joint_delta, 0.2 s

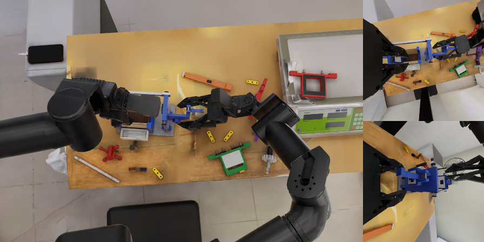R joints 67 -118 -33 -88 -75 -24 55, 450 -195 73, 4 88 -48, 100 -8 -6, 57. L joints -121 14 -96 -98 48 66 -64, 431 -46 203, 3 -12 -99, -97 24 -6, 20. Camera 206 -187 1113, 21 -1 -98, -6 -100 0

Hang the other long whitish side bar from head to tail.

R484488507514506528518479 L497529508435514521522501
